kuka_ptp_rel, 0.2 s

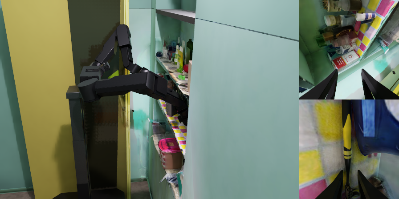R joints 74 147 -42 -72 -56 25 21, 601 -266 18, 48 7 -88, 88 -5 47, 24. L joints -42 -160 33 135 73 44 -69, 407 203 196, 69 44 -57, -56 -17 -81, 41. Camera 128 -1757 758, 13 93 -34, 99 -14 0

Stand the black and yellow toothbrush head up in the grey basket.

R: PTP_REL {A1 -0.55, A2 0.41, A3 1.07, A4 0.04, A5 -0.41, A6 -0.13, A7 -0.46}
R: GRIP(25.0)
L: GRIP(40.8)
